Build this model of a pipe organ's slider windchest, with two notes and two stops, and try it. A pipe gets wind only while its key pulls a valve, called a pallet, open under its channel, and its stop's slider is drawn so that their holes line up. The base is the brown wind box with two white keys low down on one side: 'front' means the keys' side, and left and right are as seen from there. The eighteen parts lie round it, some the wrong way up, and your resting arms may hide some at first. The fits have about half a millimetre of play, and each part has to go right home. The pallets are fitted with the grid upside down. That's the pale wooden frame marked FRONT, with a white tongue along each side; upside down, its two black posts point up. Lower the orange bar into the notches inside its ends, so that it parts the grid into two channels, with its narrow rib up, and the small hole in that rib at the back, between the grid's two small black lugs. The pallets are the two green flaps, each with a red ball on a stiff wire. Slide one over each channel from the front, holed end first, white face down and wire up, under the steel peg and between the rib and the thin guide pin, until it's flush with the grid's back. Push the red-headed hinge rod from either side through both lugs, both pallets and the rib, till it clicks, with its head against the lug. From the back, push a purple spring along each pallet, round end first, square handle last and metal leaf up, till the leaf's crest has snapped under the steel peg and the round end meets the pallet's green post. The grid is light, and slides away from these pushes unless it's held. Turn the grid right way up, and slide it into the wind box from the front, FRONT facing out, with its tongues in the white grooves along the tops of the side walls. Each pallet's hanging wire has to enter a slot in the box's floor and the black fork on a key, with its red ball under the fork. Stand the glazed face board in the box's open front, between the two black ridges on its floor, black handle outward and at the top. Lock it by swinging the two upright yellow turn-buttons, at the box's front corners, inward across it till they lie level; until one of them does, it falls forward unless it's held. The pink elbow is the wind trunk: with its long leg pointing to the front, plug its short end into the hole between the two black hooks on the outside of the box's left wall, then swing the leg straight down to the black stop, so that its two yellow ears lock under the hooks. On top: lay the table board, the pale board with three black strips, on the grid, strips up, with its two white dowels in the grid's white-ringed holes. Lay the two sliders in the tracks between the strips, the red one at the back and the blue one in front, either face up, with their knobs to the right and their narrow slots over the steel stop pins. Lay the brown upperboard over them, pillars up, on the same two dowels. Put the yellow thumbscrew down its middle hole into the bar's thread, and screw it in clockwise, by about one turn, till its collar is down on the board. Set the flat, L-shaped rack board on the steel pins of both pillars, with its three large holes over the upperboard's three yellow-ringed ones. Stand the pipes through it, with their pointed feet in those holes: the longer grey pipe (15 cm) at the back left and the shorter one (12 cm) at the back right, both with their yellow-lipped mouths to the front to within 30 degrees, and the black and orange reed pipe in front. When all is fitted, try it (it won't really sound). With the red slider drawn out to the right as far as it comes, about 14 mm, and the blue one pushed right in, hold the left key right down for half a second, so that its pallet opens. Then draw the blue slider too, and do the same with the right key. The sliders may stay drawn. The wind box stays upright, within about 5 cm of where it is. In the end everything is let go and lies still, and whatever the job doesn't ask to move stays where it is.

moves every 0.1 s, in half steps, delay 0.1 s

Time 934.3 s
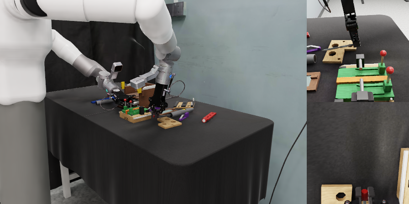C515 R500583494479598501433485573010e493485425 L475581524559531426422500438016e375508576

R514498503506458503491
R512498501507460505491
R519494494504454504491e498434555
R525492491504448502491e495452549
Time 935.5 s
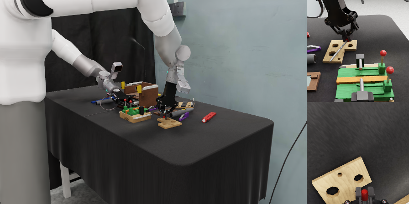C515 R510582492479597486408475468010e490474445 L475581524559531426422500438016e375508576

R499502508507458507491
R499504508504460504491
R495504509502470502491
R493504509502480502491
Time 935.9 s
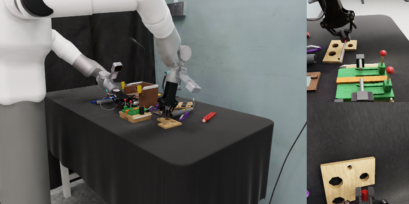C515 R510583494479597484421474445010e490475447 L475581524559531426422500438016e375508576

R496502504500490502491
hold
hold
hold
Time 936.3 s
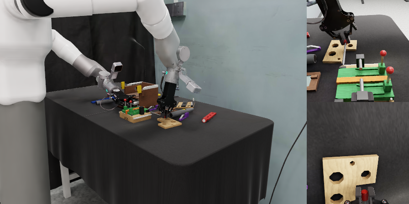C515 R509583495480597484425474439010e490476448 L475581524559531426422500438016e375508576

hold
hold
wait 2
R500500502498502498491
R498500504496502496491
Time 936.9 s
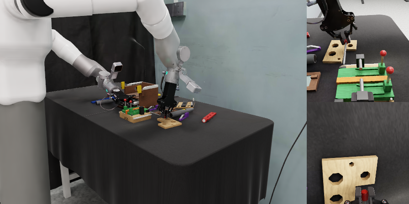C515 R509583494480596483424474440010e490476448 L475581524559531426422500438016e375508576

R495500507
R495500507
R495500507
R495500509
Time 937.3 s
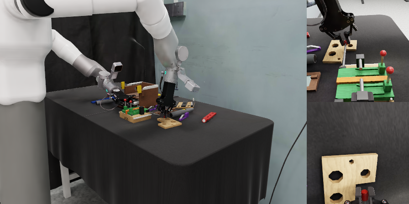C515 R508583496481596481424474441010e489476450 L475581524559531426422500438016e375508576

R493500509
R493500509
R491500509
R491500509
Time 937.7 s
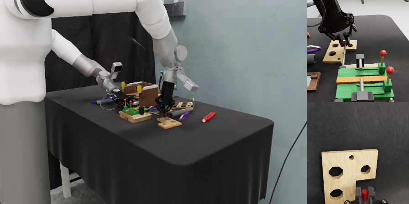C515 R507583497481596482424474441010e489476451 L475581524559531426422500438016e375508576

R491502509
R491502511
R489502513
R491502513
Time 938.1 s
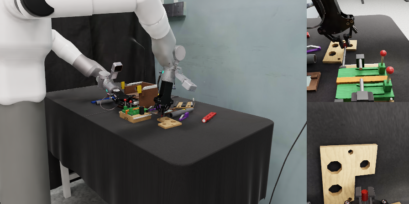C515 R506583499481596481424473441010e488476452 L475581524559531426422500438016e375508576

R489502513
R489502513
R489502513
R489502513
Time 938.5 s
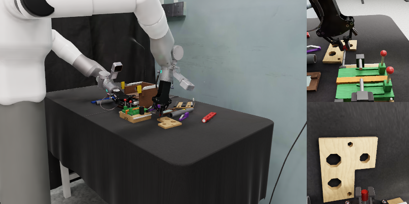C515 R504583501481596481424473441010e488476454 L475581524559531426422500438016e375508576

R491502511
R489502513
R489502513
R489502513
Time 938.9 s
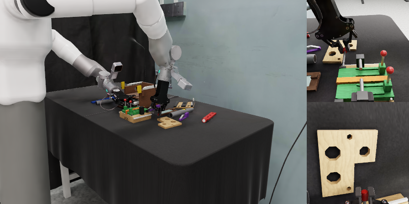C515 R502583503481596481424474441010e487476455 L475581524559531426422500438016e375508576

R491502511
R491502511
R491502511
R487500513
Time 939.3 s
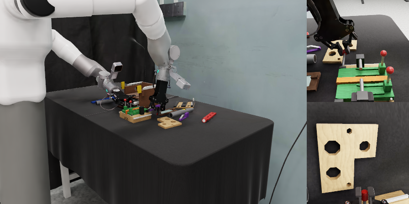C515 R501583505481596481424474441010e487477456 L475581524559531426422500438016e375508576

R487500513
R488500515
R486500520
R488500515
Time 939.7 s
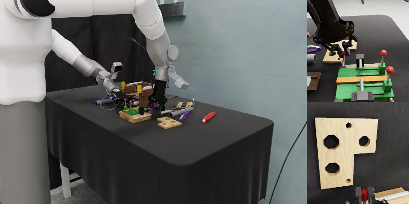C515 R499583506481596481424474441010e486477457 L475581524559531426422500438016e375508576

R488500515
R484500520
R500500500500500500491
R500500500
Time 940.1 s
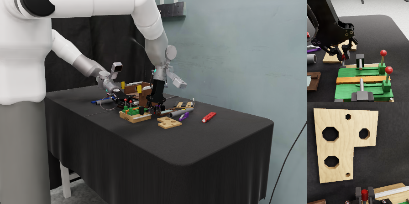C515 R498583508481596481424473441010e485477459 L474581524559531426422500438016e375508576

hold
hold
hold
hold
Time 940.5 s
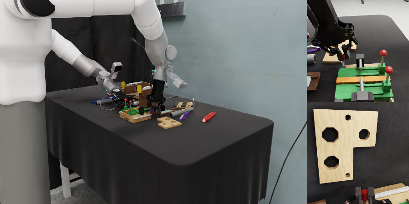C515 R498583508481596481424473441010e485477459 L474581524559531426422500438016e375508576

R498502504502500500491
R497502506504500500491
R493502511
R493500509
R495500507
R495500509
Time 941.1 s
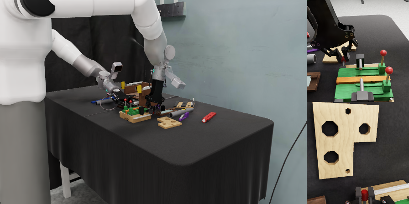C515 R497583510482597482424474440010e485477459 L474581524559531426422500438016e375508576

R493502511
R495500507
R495500507
R493500509
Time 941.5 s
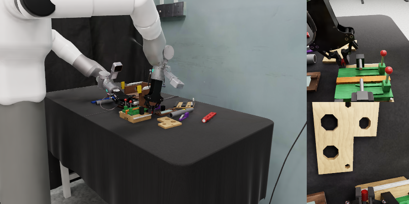C515 R496584511482597482424474441010e485478460 L474581524559531426422500438016e375508576

R495500509
R497502506
R497500506
R495500509
